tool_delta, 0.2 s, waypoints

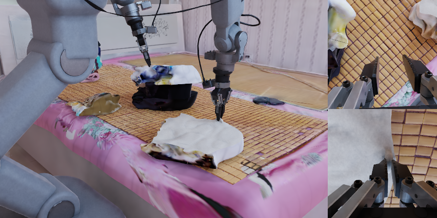R 206 412 1126, -1 100 3, 70 -2 72, 10. L -63 247 1337, 30 95 -11, 5 -13 -99, 32. Camera 497, 0 32 95, 100 0 0

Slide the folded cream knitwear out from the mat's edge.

R553506500499502476490 L500500500500500500501
